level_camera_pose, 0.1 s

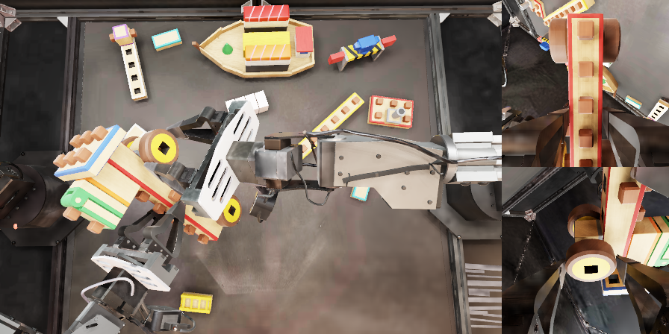R -112 401 75, -88 46 13, -34 -40 -85, 51. L -117 463 -2, 44 54 72, -76 64 -2, 31. Camera 697, 0 99 13, 100 0 0
R472600269412546513466460415051 L471616249544554572424564498031

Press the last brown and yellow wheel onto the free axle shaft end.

R471601269412545513467460415010 L471616249544554572424564498000
